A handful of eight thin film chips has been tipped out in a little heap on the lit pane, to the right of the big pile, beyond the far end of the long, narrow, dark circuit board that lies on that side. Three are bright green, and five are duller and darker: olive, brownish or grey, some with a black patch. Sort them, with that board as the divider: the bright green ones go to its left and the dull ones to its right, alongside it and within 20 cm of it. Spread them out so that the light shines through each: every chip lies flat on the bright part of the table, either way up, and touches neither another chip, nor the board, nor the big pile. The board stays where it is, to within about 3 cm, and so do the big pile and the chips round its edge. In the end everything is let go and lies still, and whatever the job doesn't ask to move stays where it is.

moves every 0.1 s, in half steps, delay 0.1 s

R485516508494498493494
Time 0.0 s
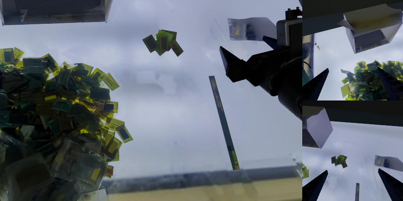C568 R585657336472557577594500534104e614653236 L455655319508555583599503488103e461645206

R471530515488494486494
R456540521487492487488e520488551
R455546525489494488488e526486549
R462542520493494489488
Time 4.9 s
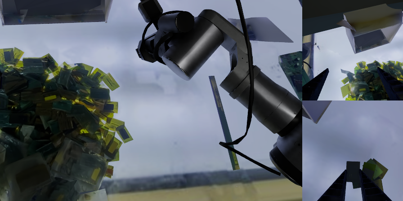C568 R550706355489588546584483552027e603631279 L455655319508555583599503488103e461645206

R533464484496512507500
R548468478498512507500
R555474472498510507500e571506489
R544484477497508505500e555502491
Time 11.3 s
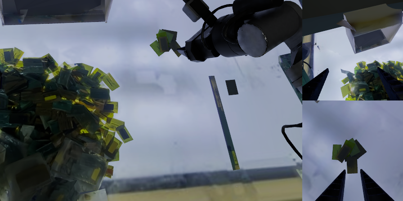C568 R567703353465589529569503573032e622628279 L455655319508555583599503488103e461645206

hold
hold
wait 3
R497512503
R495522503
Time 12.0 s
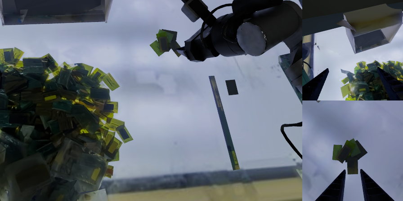C568 R567704353465589529568503573032e621628279 L455655319508555583599503488103e461645206

R496524501
R500520500
R502514501
R502508501
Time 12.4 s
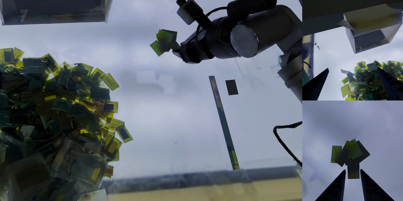C568 R566708353465589529568503573032e619628279 L455655319508555583599503488103e461645206

R502504500500502500494
R500500500500500500494
R500500500500500500488
R502502500500500500488
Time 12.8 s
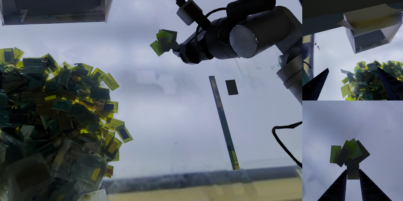C568 R566708353465589529568503573023e619629279 L455655319508555583599503488103e461645206

R502500500500500500488
R502500500500500500494
R502502500500500500494
R502492500500500500494
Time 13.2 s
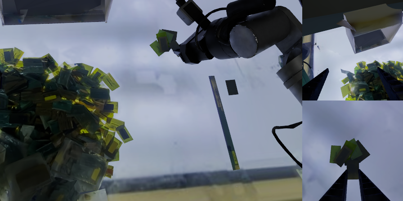C568 R566708353465589529568503573023e619628279 L455655319508555583599503488103e461645206

R503484497500502500504
R513470495495514497500
R525462492492524494500
R533462492494522493500
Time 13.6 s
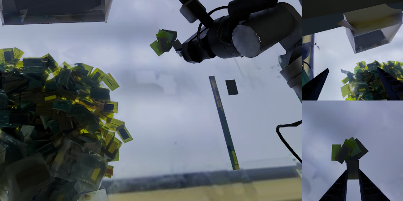C568 R568703352470591529575504566023e622628279 L455655319508555583599503488103e461645206

R535470492497518495500
R535482490497514497500
R527486491497510497500
R517492496498506499500
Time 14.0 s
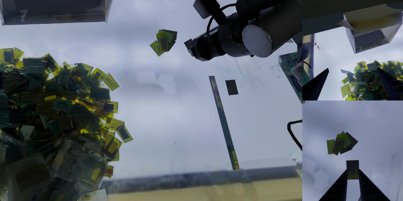C568 R574698350475592529582504557023e625627278 L455655319508555583599503488103e461645206

R516496496498508499500
R519498495497510497500
R519498495497508497500
R517496496498508499500
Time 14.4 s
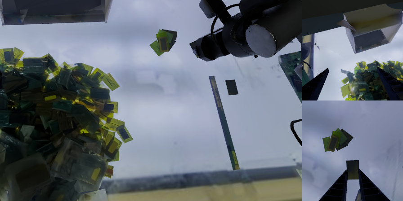C568 R577698349478593529585504553023e626626278 L455655319508555583599503488103e461645206

R516498496498508499500
R516498496499508496500
R516498496499508496500
R514498497
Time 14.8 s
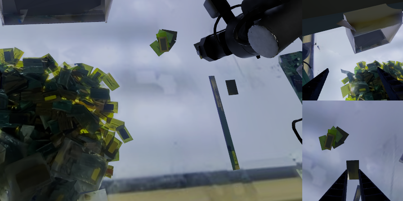C568 R579697348481594529588503548024e627626278 L455655319508555583599503488103e461645206

R510500498
R506500499
R504500499
R506500501
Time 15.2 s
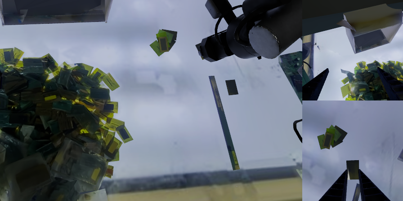C568 R581697348482594529589503546024e629626277 L455655319508555583599503488103e461645206

R506500501
R504500501
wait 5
R526504490498508499500
R551506481495514497500
R562506477495512497500
R562506475498510499500
R558508476498510499500
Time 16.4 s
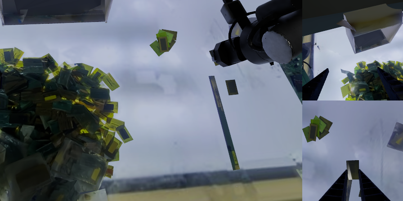C568 R592698344486595528592502539024e635627274 L455655319508555583599503488103e461645206

R558510476498508499500
R560512475498508499500
R560514475498510499500
R558516476498510499500
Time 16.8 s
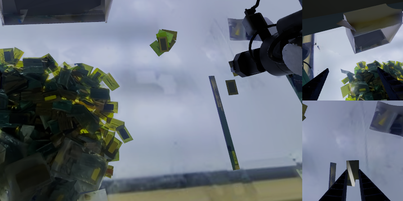C568 R605701339490596527595501533024e642627268 L455655319508555583599503488103e461645206

R560520475496510499500
R547518480496510499500
R536522487498510499500
R532528488497512497500
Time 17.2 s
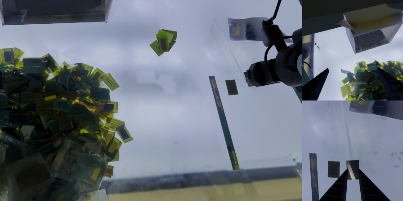C568 R617706335494597525597500524024e647627263 L455655319508555583599503488103e461645206

R522524490498510499500e495514489
R503516497e492514494
R498506499500500500514
R498502500500500500509
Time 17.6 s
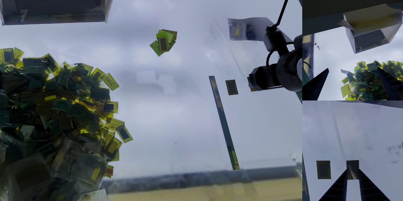C568 R619708334495597524598499522028e646628262 L455655319508555583599503488103e461645206

R496500499
R496500499
R496500499
R496500499
R490490500
R486478503
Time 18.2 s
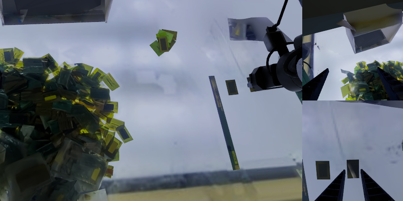C568 R618708333495597524598500521033e646629262 L455655319508555583599503488103e461645206

R466468514506500499500
R449466520510500498500
R431474521508498500494
R431482523506500499494
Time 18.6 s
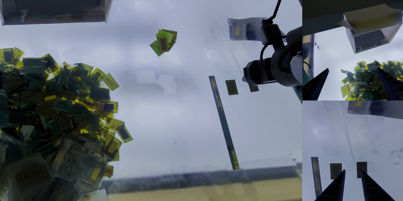C568 R608702337496596529598498520029e642629266 L455655319508555583599503488103e461645206

R433486522506500499500
R433490520508498498500
R433494520508500498500
R433494520
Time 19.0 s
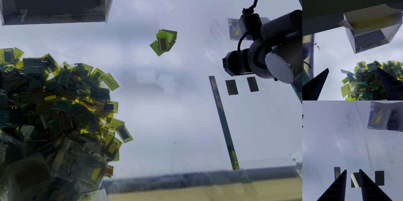C568 R594700342497594533598496520027e633631271 L455655319508555583599503488103e461645206

R435496522505500497500
R434496524507500496500
R432500518506498499500
R437500521506500499500
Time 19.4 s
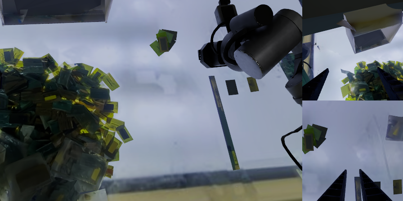C568 R582699345499593537598494519027e623632275 L455655319508555583599503488103e461645206

R433502522506500499500
R433500522506500499500e435504512
R441502520506500499500e440502508
R450504516506502499500
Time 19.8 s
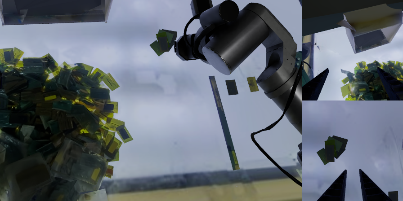C568 R568700350500591541598492518027e611632278 L455655319508555583599503488103e461645206

R461504516506502499500
R465504510
R478500510504500499500
R481502509
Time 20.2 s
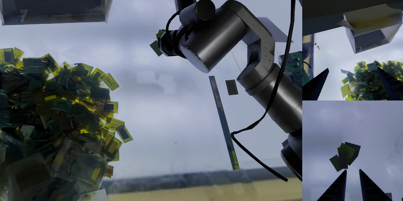C568 R562701352501590543598491517027e605631279 L455655319508555583599503488103e461645206

R483504506503500497500
R485504506
R485502506e494490510
R489502507504500499500e498488509
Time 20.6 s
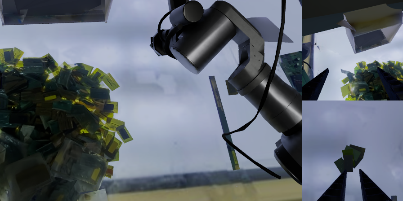C568 R559702353502590545598490516027e602630279 L455655319508555583599503488103e461645206

R492502508
R491504504
R489500505
R495498503
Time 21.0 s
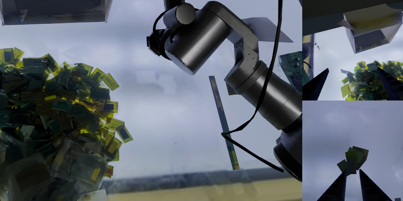C568 R557702353502589545598489516027e601629280 L455655319508555583599503488103e461645206

R497498503
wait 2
R499510504
R500522508
R501524506
